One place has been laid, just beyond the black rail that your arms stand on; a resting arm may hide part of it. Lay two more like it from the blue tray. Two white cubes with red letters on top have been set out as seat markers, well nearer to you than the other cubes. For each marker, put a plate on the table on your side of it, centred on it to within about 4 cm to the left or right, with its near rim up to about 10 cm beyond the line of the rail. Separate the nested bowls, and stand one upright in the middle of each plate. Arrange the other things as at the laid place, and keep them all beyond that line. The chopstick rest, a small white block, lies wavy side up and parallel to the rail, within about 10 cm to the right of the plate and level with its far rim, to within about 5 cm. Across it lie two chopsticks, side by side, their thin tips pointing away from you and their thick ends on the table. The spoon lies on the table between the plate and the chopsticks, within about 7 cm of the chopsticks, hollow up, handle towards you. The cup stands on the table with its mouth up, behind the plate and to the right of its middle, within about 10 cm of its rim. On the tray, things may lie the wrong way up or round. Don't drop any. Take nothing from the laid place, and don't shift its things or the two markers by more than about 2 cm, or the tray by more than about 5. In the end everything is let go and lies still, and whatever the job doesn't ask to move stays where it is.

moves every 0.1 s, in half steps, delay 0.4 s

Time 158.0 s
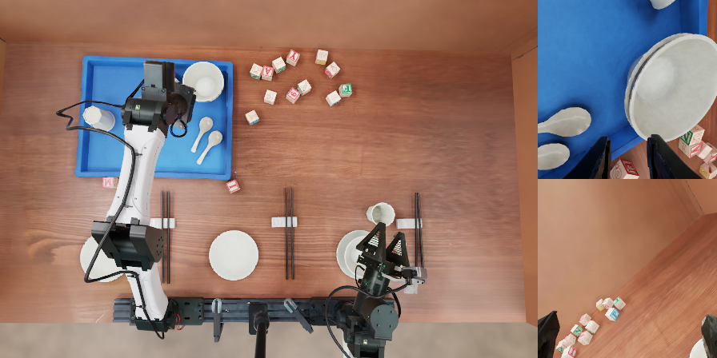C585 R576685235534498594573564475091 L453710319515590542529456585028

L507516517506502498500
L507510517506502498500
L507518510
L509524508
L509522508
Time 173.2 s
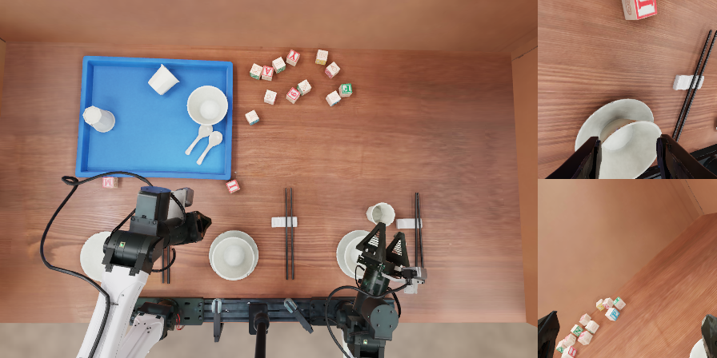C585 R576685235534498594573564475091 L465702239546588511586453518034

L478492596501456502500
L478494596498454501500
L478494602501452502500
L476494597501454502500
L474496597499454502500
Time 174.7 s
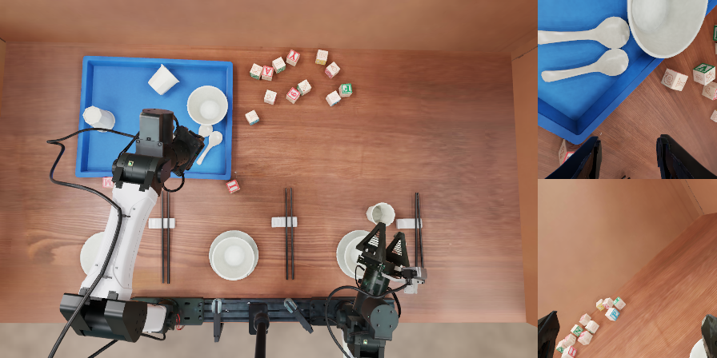C585 R576685235534498594573564475091 L461700289529588536554453570034

L479514585501456502500
L480528581501456502500
L482536574499456502500
L483536563499460502500
L488542537497472503500
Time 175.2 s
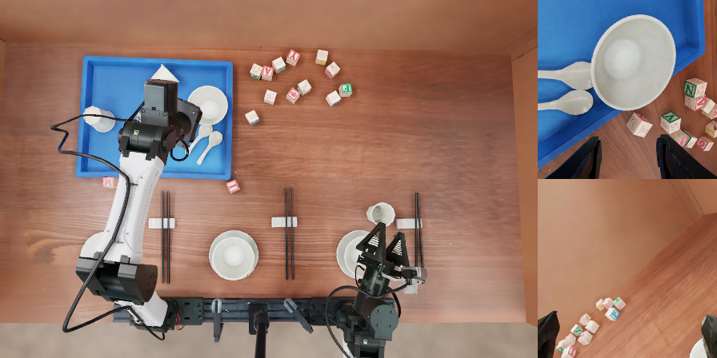C585 R576685235534498594573564475091 L458700307519589542535454582034

L490542515497480503500
L492538509497488503500
L493542504495490504500
L494550502493492504500
L495552506493494504500
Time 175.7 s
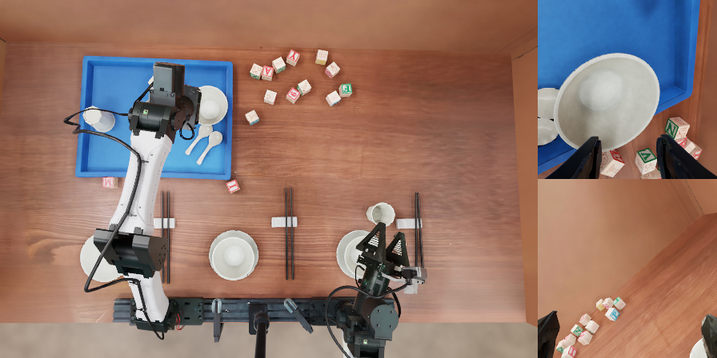C585 R576685235534498594573564475091 L456706317511590543518455588034

L496554507493494504500
L496554509495494504500
L495548512497494503500
L496542507497494503500
L495542504495494504500
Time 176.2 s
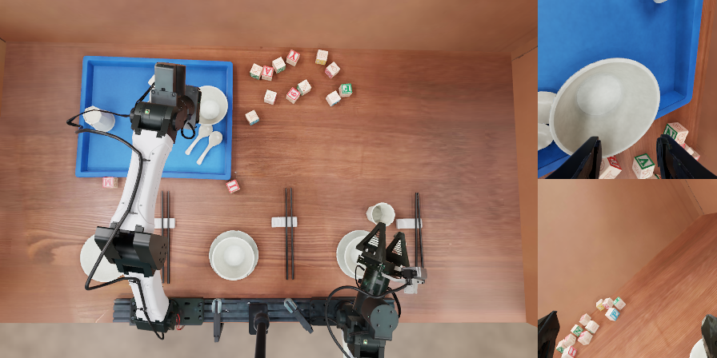C585 R576685235534498594573564475091 L456708318510590543516456588034

L494542502493494504500
L494540502493494504500
L494536502495494504500
L494532502495494506500
L496524501497496503500
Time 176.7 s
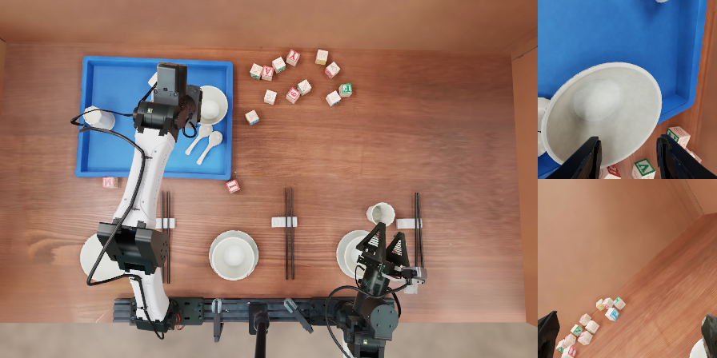C585 R576685235534498594573564475091 L456710319510589544515455588034

L498516501
L499506502
hold
hold
hold
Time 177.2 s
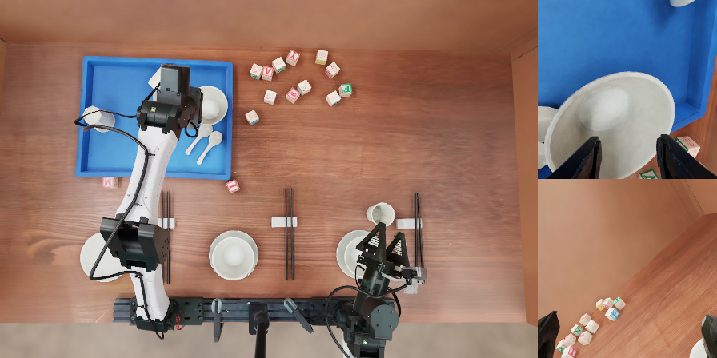C585 R576685235534498594573564475091 L456715319508591542514458589034

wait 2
L502480499504500501500
L502462499506500500500
L502442487506500500500
L501422477506500498500
L504420449508500498500
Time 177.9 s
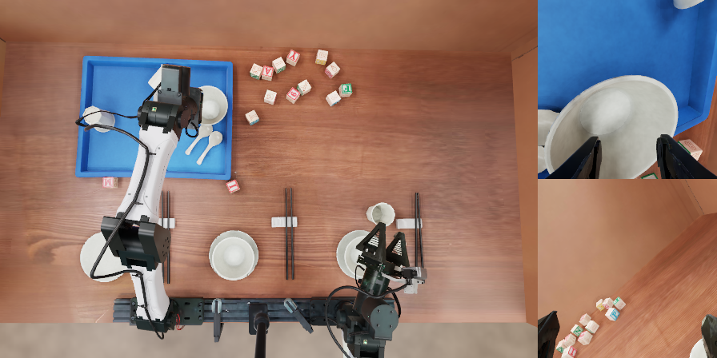C585 R576685235534498594573564475091 L455715319507591541514458590034

L508418429512500499500
L509426439512500499500
L510446441510500499500
L506468442508498500500
L503480441
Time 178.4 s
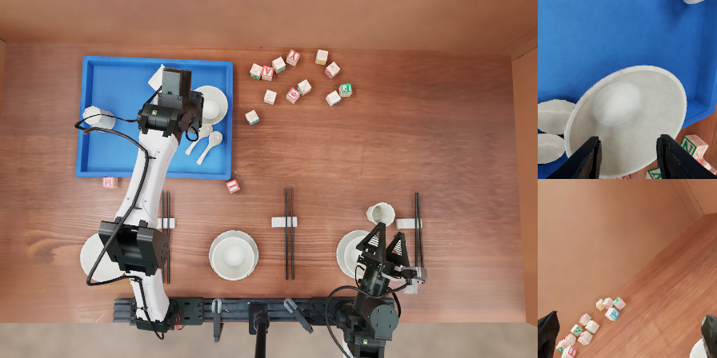C585 R576685235534498594573564475091 L456713314507591540515459590034

L502484464
L500486485506498498500
L496490493504498499500
L496490495
L497494497
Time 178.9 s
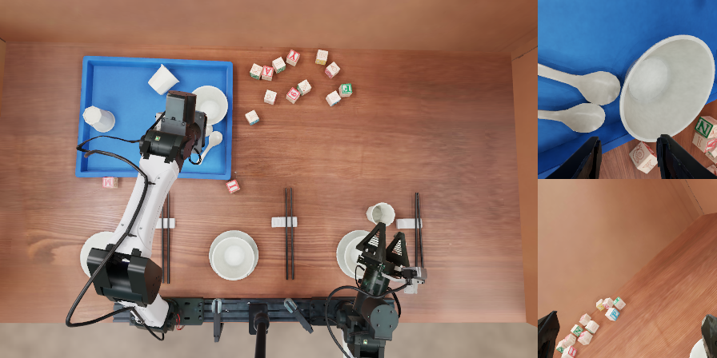C585 R576685235534498594573564475091 L459712303507591542515458589034

L498496499502500499500
L496500499
L496504501
L496510501
L498512499
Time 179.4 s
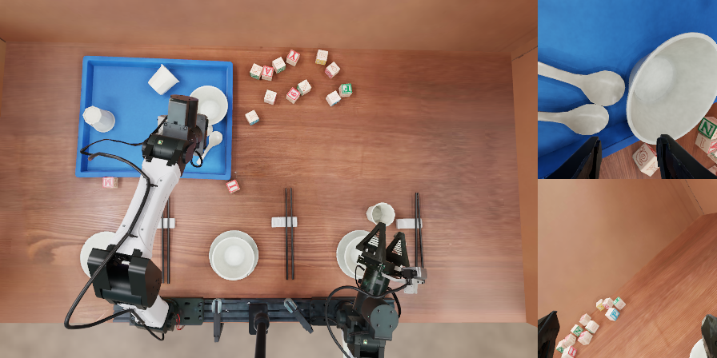C585 R576685235534498594573564475091 L459714302507590543515457589034

L496512495
L496508495
L496506495
L496506495
L496506495
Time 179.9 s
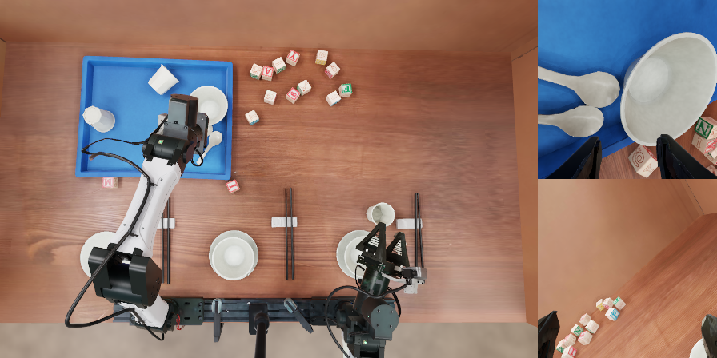C585 R576685235534498594573564475091 L459714303507589544514455588034

L496506495
L496502495
L497500497
hold
L498496501
L498496501
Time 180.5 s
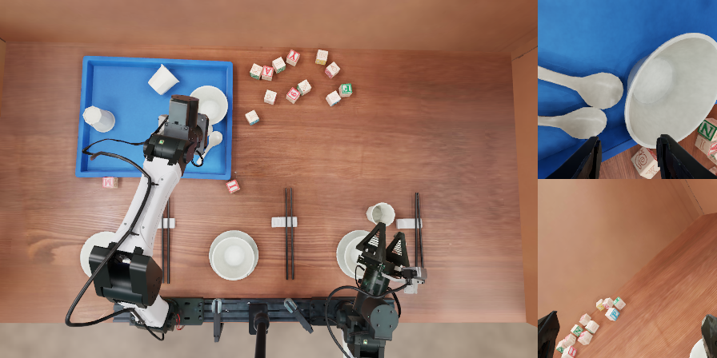C585 R576685235534498594573564475091 L459715303507590543515456589034

L498496501
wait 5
L494514508
L490526515500498500500
L489532514
L489542514
L492538515
L496534514
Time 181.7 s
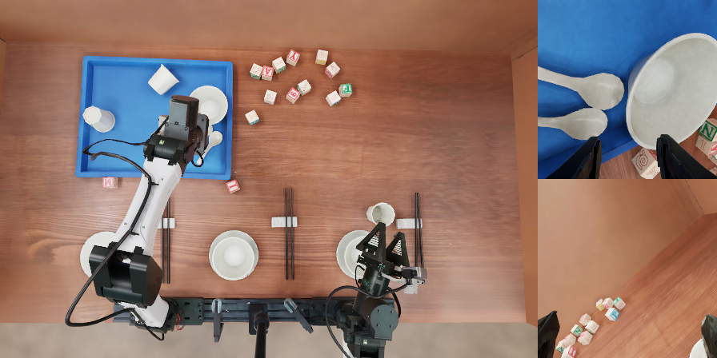C585 R576685235534498594573564475091 L459715303507589544514455588034

L498524513
L500520513502500499500
L502518514
L505522509
L506530507498502501500
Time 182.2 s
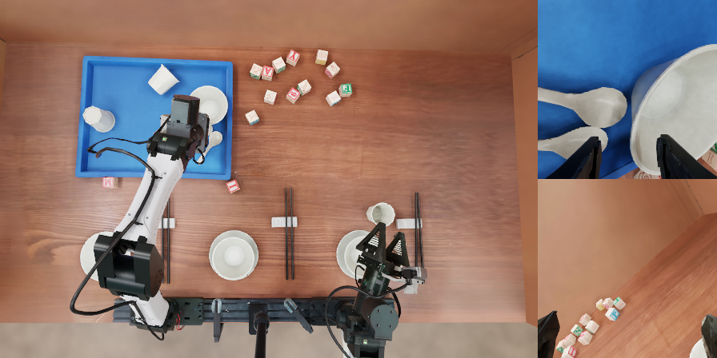C585 R576685235534498594573564475091 L459721305507590543514457589034

L506526505
L503520503
L502516501
L502516501
L501516502
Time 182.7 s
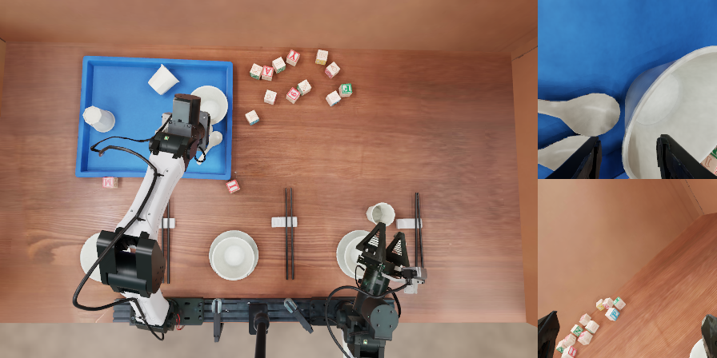C585 R576685235534498594573564475091 L459723307507589545514454588034

L501514502
L500512500
L501504502
hold
hold
hold
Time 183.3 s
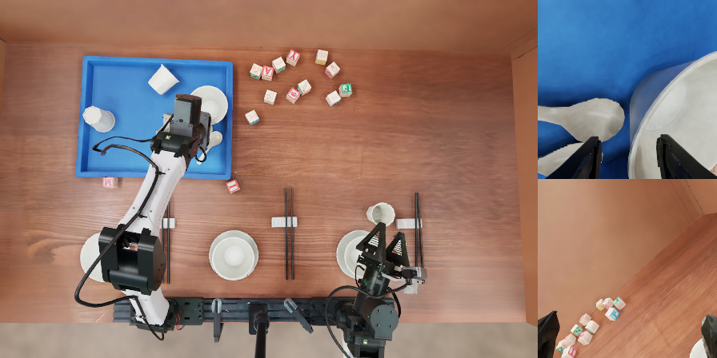C585 R576685235534498594573564475091 L459725307507590544514455588034

L501498502500502500466
L501498502500500500466
L501498502500500500490
L500500500500500500495
L500500500500500500495
L500500500500500500495
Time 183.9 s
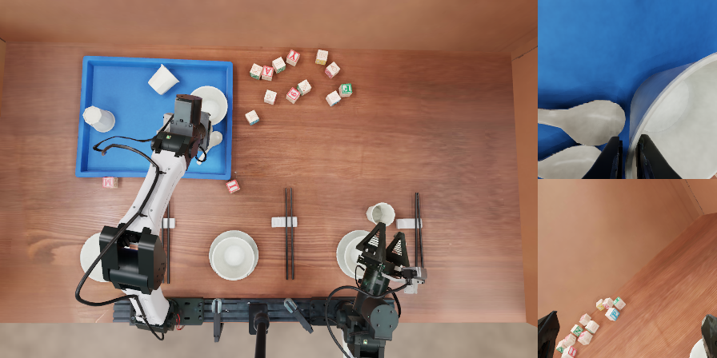C585 R576685235534498594573564475091 L459726308507589544514455588007

L502482506504500499495
L504462513508500498495
L503444518510500497495
L505426526513500496495
L504428522513500496495
L505434515510500497495
L503442503506500498495
L504440505506500498495
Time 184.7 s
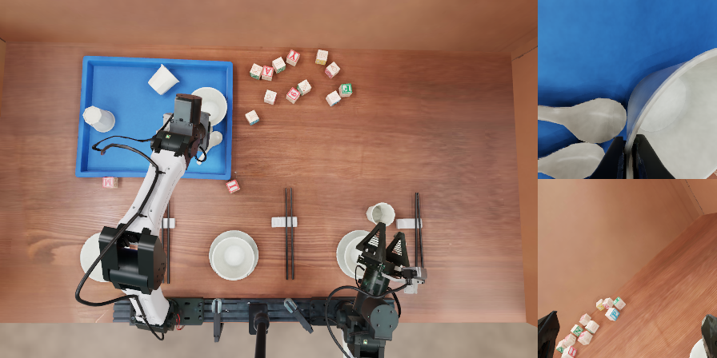C585 R576685235534498594573564475091 L459725307507590543514457589005

L504440513510500497495
L504442520513500496495
L504444520515500495495
L505448517513500496495
L505448517513500496495
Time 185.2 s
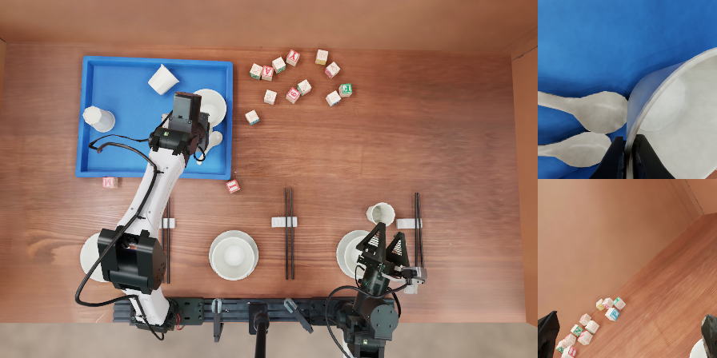C585 R576685235534498594573564475091 L459723305506592538515461591005

L506448519513500496495
L505450517513500496495
L504454513512500497495
L502462508510500497495
L502472508508500498495
L502484506
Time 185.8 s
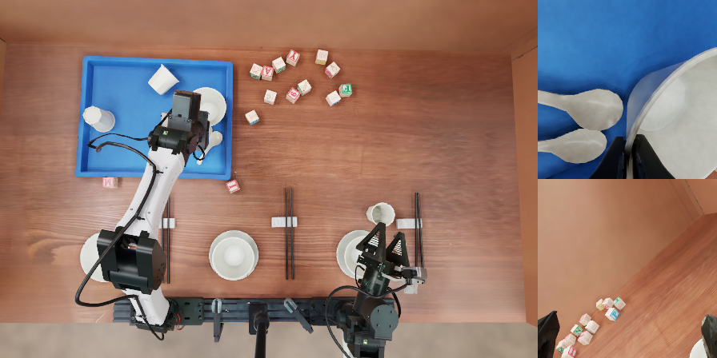C585 R576685235534498594573564475091 L459721306506592540515460590005

L501496504
hold
hold
L497486490498500501495
L493470483496500501495
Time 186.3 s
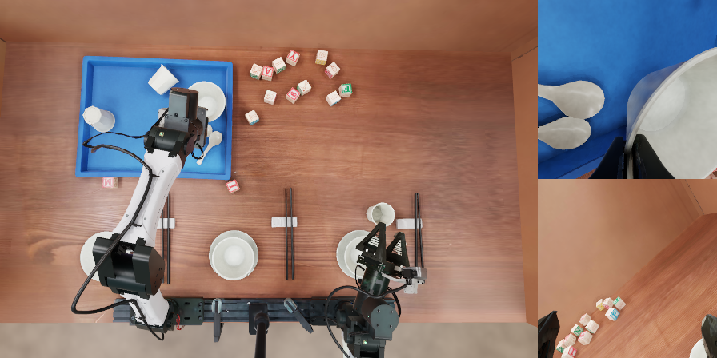C585 R576685235534498594573564475091 L459716308507590544514455588005

L479466458
L467466445498500501495
L458482427
L449508417490500503495
L445528412488500503495
L446532409488502503495
L461528432490502503495
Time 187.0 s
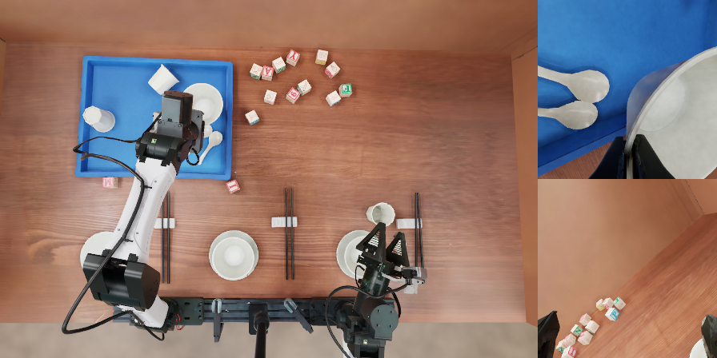C585 R576685235534498594573564475091 L457707302508589545514454588005

L464526434490504501495
L462528426490504501495
L453534410488502501495
L465530431490502501495
L468530432492504500495
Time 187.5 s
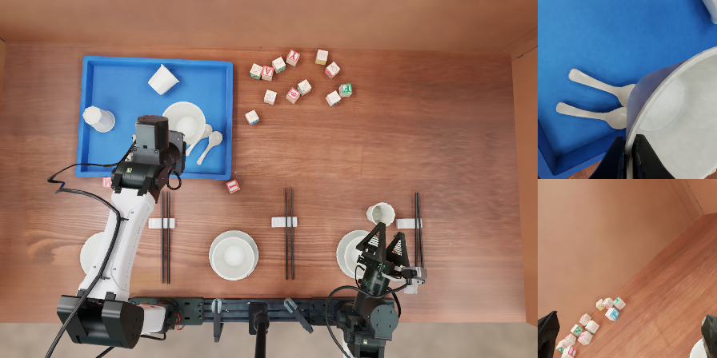C585 R576685235534498594573564475091 L447705289507589545513454588005

L465536423492504500495
L454538407487504500495
L467534430490504501495
L470534432489506499495
L468540420487506498495
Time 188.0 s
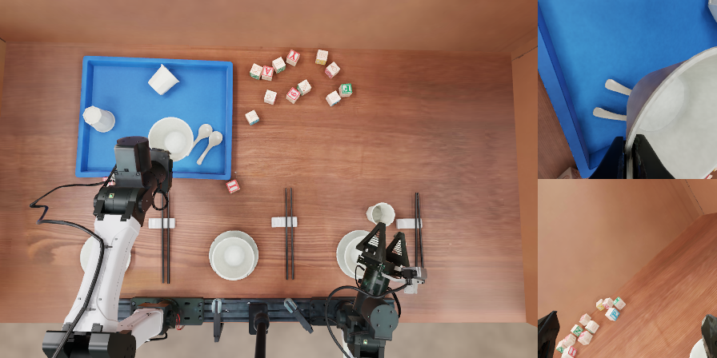C585 R576685235534498594573564475091 L440704278507589546513454588005

L458540408487504498495
L474536426487504500495
L477536428487506498495
L474540420486508496495
L464544404484506496495
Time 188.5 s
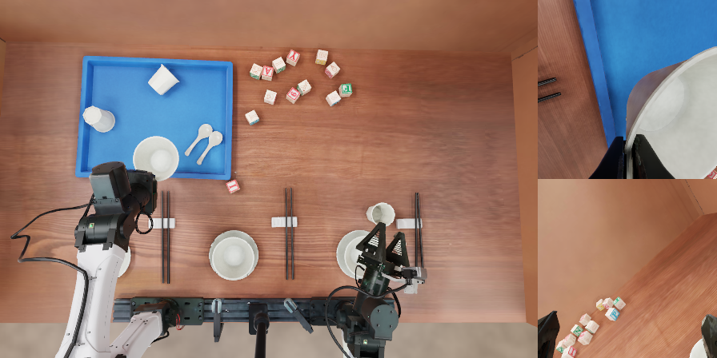C585 R576685235534498594573564475091 L430704265506588547512453587005

L479540427487506498495
L482538430488508495495
L479540421488508493495
L470540407488508493495
L486538431490510493495
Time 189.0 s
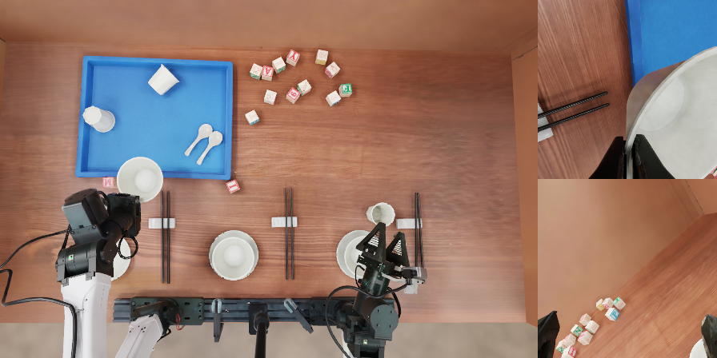C585 R576685235534498594573564475091 L421704253505588547512453588005

L487536435490512493495
L485538427489512491495
L477538413489510491495
L492536438491512490495
L493534442493514490495
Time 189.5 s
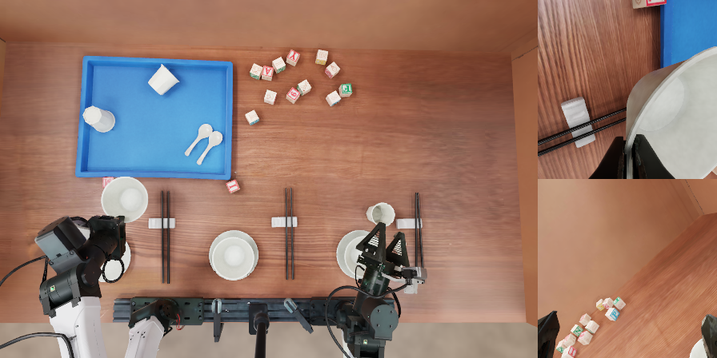C585 R576685235534498594573564475091 L413704241503588547511453588005

L487534435494514487495
L477534423494512487495
L474532426499514488495
L474530433501516489495
L474528441501518489495
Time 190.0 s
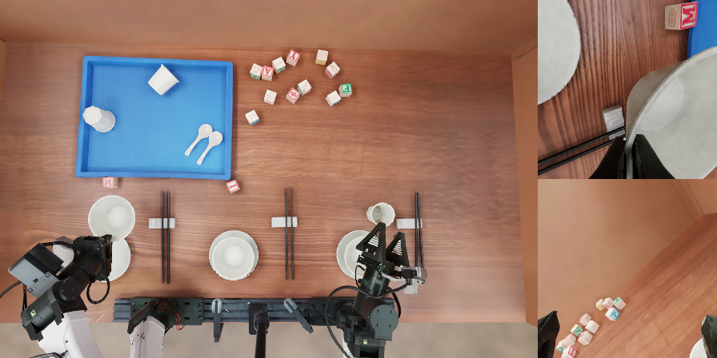C585 R576685235534498594573564475091 L405704228503589545511455589005

L480536445503518489495
L478542446505516490495
L484546446505516488495
L501560460506514486495
L514568477506514484495
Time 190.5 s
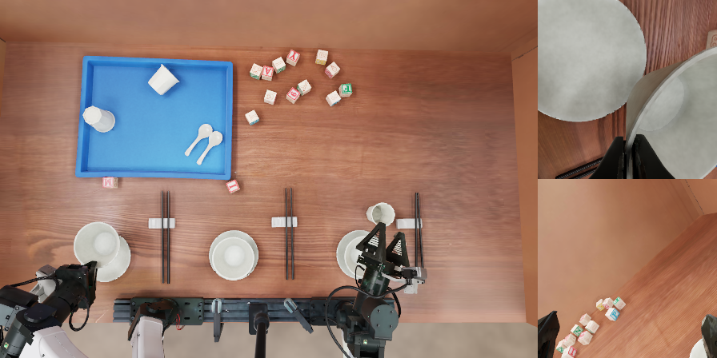C585 R576685235534498594573564475091 L395707212504590542509457590005

L526572488507512481495
L540572494506508477495
L542566500506506477495
L541558505506504479495
L541552505506502477495
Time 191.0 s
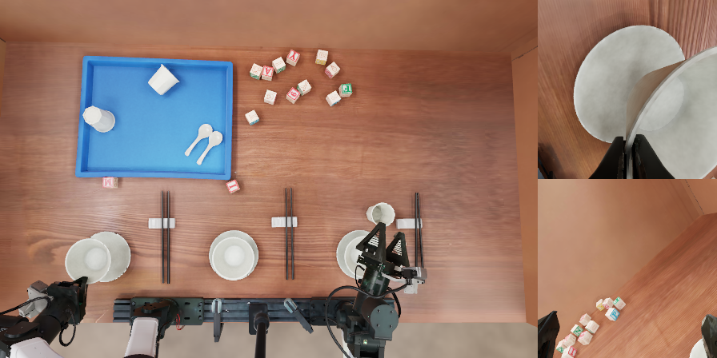C585 R576685235534498594573564475091 L387714201503591542513458590005

L537540506506502479495
L531532506506500484495
L525528507506500486495
L524526505506500486495
L526526505506500486495
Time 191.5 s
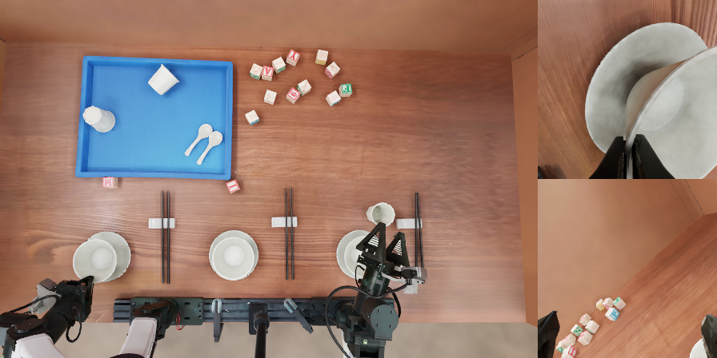C585 R576685235534498594573564475091 L387721201504591542516458589005

L529526506506500484495
L533526505505500482495
L535526506505500482495
L535526506505500482495
L535526506505500482495
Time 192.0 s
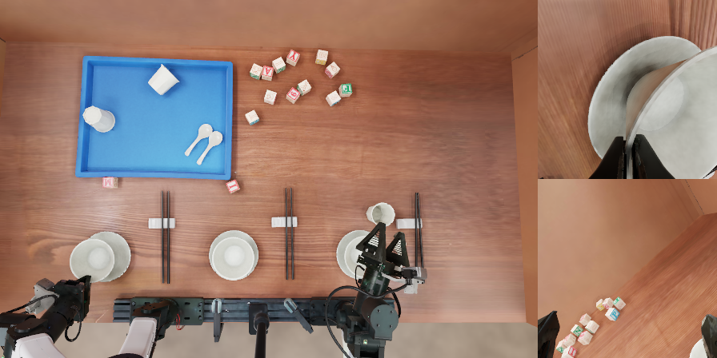C585 R576685235534498594573564475091 L385721201501590543517458589005

L537526506505500480495
L531522506505500482495
L522514504504500486495
L513508502502500493495
L506502500
L504502499
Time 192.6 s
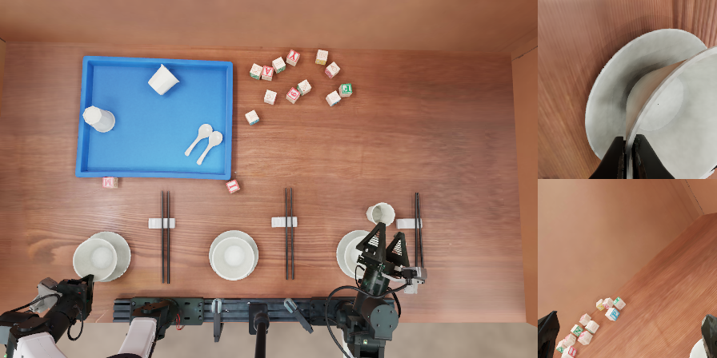C585 R576685235534498594573564475091 L387723201504590544516456589005

hold
hold
L499500498500500500523
L499500498500500500523
L499502498500500500516
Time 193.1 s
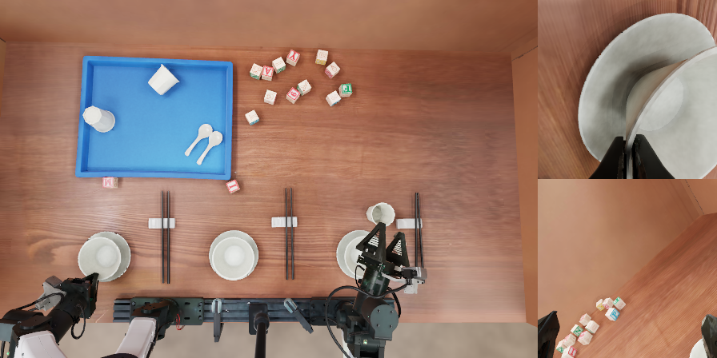C585 R576685235534498594573564475091 L389724202507589545514455588005

L501502496
L501502496
L501504496
L488488495497502505500
L476474495499500511500
L472450489498504513500
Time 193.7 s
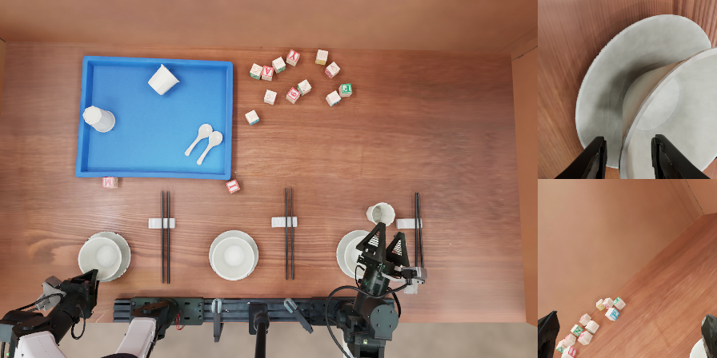C585 R576685235534498594573564475091 L389724202507588546514453587027

L466428485497506520500
L479416508500522527500
L496414530501536531500
L515430552500544529500
L523446564500544527500
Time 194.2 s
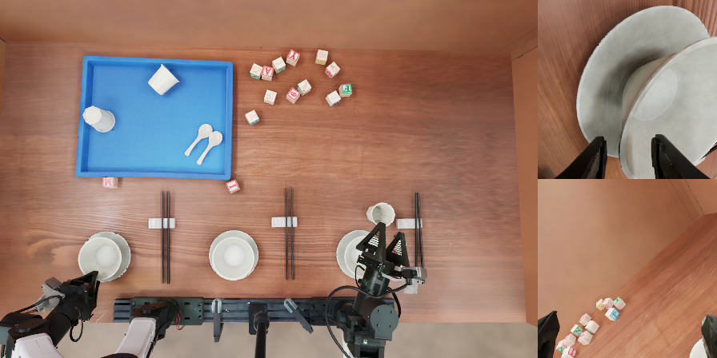C585 R576685235534498594573564475091 L390721201509588546514453587027

L520462553500534523500
L523470551500530521500
L530474558499530519500
L528478552501526516500
L523480558501524518500
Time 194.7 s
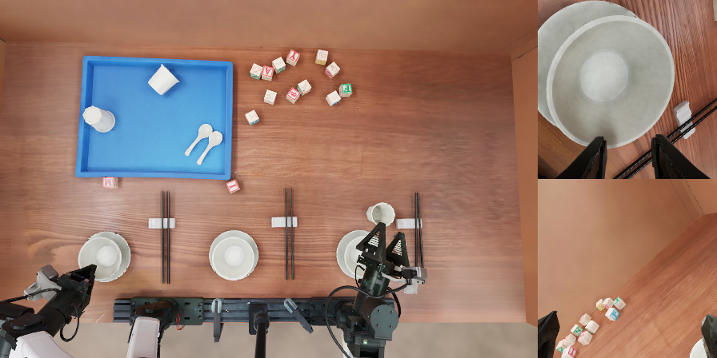C585 R576685235534498594573564475091 L394710209510588546539454580027

L525480564501528518500
L521482556501524516500
L519482559501522516500
L520484569501526518500
L517484564501522516500
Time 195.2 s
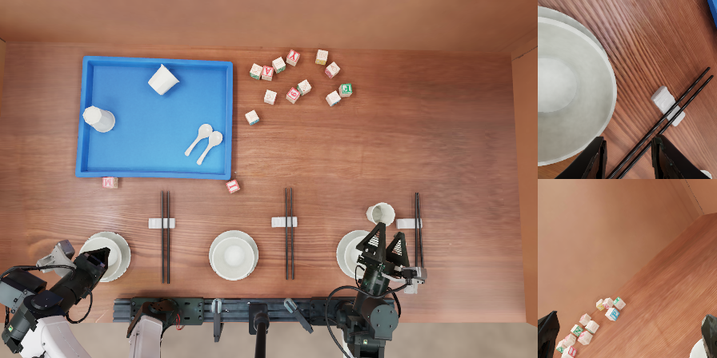C585 R576685235534498594573564475091 L403708220515589543561457567027

L519484565501524518500
L523482572504526520500
L517480566505524517500
L520482567505524517500
L524480574506528521500
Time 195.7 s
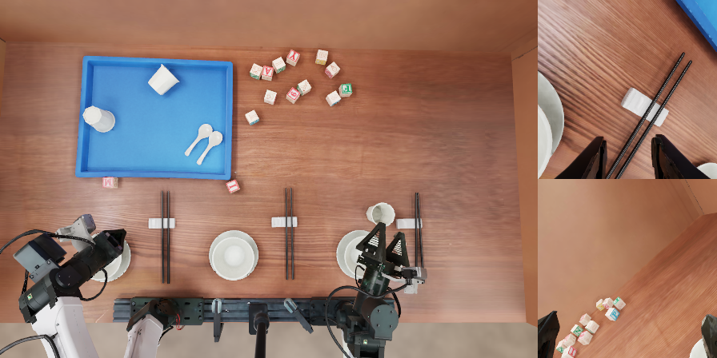C585 R576685235534498594573564475091 L411708231519590539577461551027

L522480569506524519500
L523480570506526519500
L527480578506530521500
L523480570508526521500
L525480572510530520500
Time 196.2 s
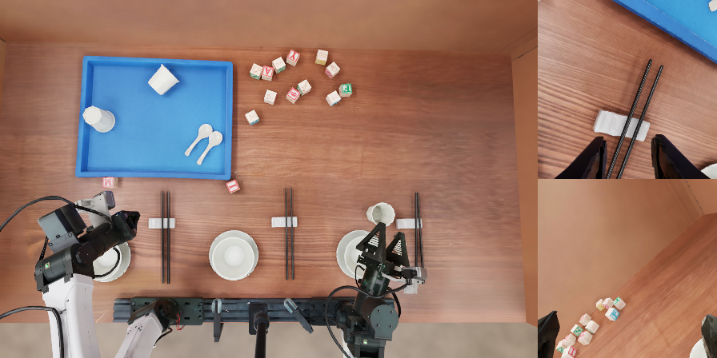C585 R576685235534498594573564475091 L419709243521591535589467532027

L529480577510532520500
L526480574510530520500
L530480575510532520500
L532480580511534522500
L529480571509530518500
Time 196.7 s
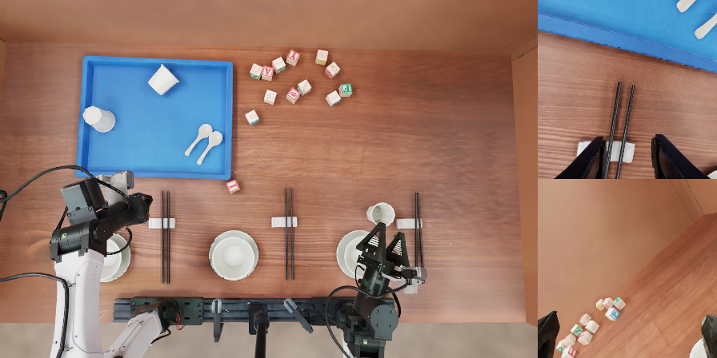C585 R576685235534498594573564475091 L427708254521593531595473514027

L531484570509532518500
L535482575508536521500
L532482568509532518500
L535486569509534518500
L538486574508538521500
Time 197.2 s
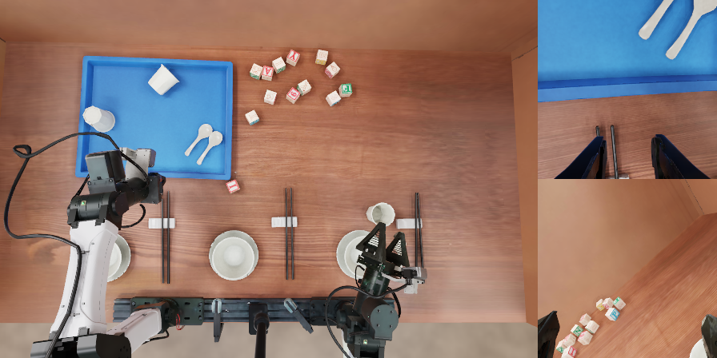C585 R576685235534498594573564475091 L434708266521593529598481492027

L535486569509532518500
L539492568509536518500
L538492572508538521500
L534492567509532518500
L533504563509534518500
